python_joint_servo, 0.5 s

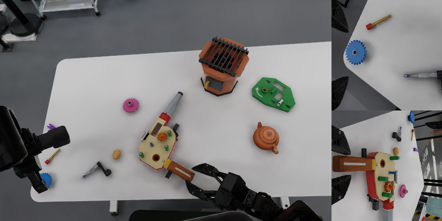R joints 24 -34 22 -132 -4 27 27, 296 -9 60, 43 75 -50, 87 -50 0, 39. L joints -134 68 -159 -120 51 67 -29, 286 473 80, -14 21 -97, -84 -53 1, 81. Camera 155 -3 854, 42 9 -90, 3 -100 -9
right.servo_j([0.415, -0.586, 0.376, -2.295, -0.064, 0.480, 0.464])
right.gripper.move(0.039)
left.servo_j([-2.341, 1.188, -2.782, -2.096, 0.896, 1.168, -0.509])
left.gripper.move(0.081)

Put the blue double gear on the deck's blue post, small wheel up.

left.servo_j([-2.305, 1.208, -2.784, -2.067, 0.856, 1.151, -0.513])
